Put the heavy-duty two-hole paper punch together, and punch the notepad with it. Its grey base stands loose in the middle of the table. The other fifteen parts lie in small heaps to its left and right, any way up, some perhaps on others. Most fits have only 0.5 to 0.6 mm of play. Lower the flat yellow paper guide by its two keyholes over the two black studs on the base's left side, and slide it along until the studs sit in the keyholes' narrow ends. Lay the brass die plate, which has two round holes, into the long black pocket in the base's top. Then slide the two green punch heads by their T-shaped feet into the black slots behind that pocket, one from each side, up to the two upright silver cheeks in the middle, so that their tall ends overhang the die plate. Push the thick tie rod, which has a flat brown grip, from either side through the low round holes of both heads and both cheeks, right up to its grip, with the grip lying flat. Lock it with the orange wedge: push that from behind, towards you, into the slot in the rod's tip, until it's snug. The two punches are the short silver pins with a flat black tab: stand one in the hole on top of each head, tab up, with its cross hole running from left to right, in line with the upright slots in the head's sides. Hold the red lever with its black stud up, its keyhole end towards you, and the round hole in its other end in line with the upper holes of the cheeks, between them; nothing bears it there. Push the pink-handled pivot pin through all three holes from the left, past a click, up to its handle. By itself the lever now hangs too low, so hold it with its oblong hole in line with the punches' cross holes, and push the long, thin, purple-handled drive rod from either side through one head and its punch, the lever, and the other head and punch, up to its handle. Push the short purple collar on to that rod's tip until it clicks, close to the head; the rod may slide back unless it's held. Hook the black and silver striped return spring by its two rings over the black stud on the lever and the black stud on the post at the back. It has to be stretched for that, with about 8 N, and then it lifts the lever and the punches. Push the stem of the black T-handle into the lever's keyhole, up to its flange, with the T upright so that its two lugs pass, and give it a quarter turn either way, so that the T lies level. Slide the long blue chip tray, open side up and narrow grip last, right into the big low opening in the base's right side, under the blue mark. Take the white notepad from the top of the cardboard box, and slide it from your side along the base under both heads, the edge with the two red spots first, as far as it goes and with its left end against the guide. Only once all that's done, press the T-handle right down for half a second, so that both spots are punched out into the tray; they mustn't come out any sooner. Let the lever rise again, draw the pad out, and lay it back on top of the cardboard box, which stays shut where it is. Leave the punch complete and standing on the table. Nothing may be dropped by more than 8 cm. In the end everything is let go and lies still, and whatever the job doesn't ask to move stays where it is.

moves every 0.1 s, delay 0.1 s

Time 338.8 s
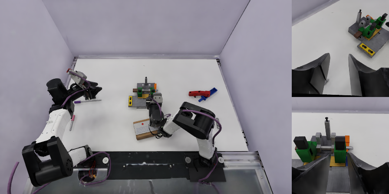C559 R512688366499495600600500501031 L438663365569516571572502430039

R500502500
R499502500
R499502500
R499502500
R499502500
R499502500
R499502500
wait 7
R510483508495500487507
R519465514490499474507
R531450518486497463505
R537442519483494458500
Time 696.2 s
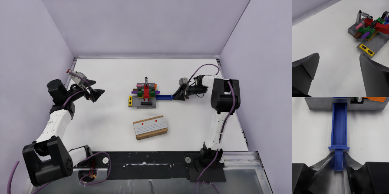C559 R547709374407536500500500600014 L439663365569514571572501430081

hold
R492500500
R484500500
R477500500
R473500500
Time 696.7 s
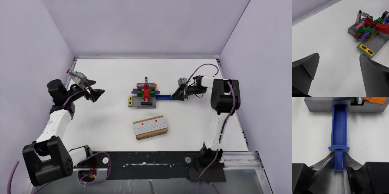C559 R544709374407536500500499600014 L439663365569514571572501430081

R473501500
R472501500499500500490
R471501501
R470501501
R470500501
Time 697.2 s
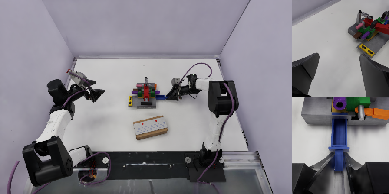C559 R535709373407537500500499600014 L439663365569514571572501430081

R471500500
R479500500
R482500501
R484500500
R484500500
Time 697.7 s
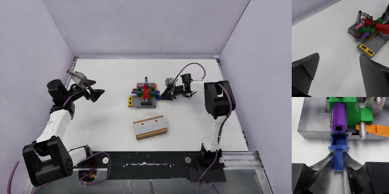C559 R527709373407537500500499600014 L439663365569514571572501430081

R486500500
R487500500
R488500500
R490500500
R490500500
